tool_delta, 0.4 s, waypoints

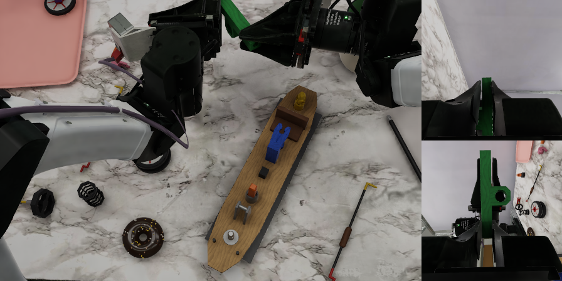R 32 489 386, -96 5 28, 4 100 -4, 16. L -27 495 464, 2 5 100, -3 -100 5, 16. Camera 697, -5 91 41, 100 5 0

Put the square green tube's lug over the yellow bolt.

R500500500500500499487 L500500500500500500515
